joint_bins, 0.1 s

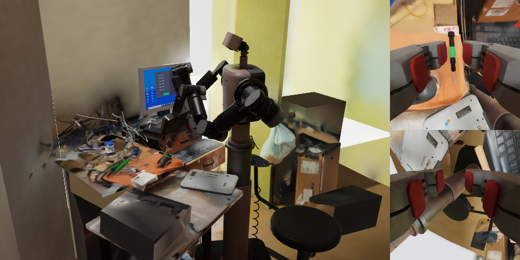R joints -47 82 -135 118 73 -112 -112, 243 -138 164, -25 42 -87, 21 -85 -47, 43. L joints -131 -118 155 -84 -23 95 -32, 409 -63 144, 21 -41 -89, -77 -62 10, 34. Camera 440 1775 919, -10 -93 -34, -99 10 0

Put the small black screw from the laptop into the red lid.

122 127 128 132 125 131 127 110 129 130 128 119 128 132 126 79
